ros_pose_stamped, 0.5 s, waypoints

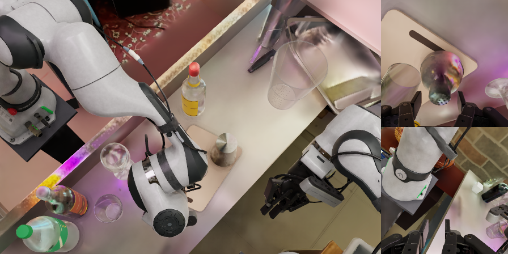R 185 -351 221, -83 6 -56, -31 79 54, 28. L 97 -73 96, 30 32 -90, -76 65 -2, 57. Camera -26 -257 1213, 25 21 -95, 64 -77 0
right_pose: {position: {x: 0.1852, y: -0.3513, z: 0.2214}, orientation: {x: 0.275, y: -0.840, z: -0.177, w: 0.433}}
right_gripper: {position: 0.0285}
left_pose: {position: {x: 0.0968, y: -0.0726, z: 0.0964}, orientation: {x: -0.409, y: 0.884, z: 0.084, w: 0.210}}
left_gripper: {position: 0.0570}

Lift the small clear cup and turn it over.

right_pose: {position: {x: 0.1838, y: -0.3487, z: 0.2207}, orientation: {x: 0.278, y: -0.841, z: -0.176, w: 0.430}}
right_gripper: {position: 0.0279}
left_pose: {position: {x: 0.1150, y: -0.0258, z: 0.1657}, orientation: {x: -0.457, y: 0.867, z: 0.158, w: 0.116}}
left_gripper: {position: 0.0573}
